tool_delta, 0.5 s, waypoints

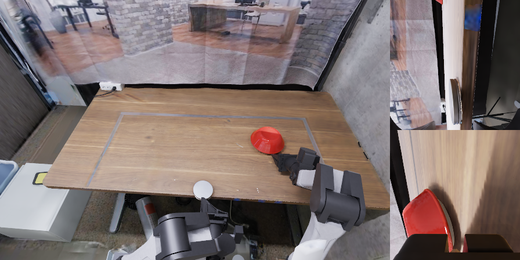R 360 801 537, 1 56 83, -2 83 -56, 0. L 25 807 310, 7 15 99, 0 99 -15, 56. Camera 824, -1 75 66, 100 1 0

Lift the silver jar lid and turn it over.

L504502531500501503500
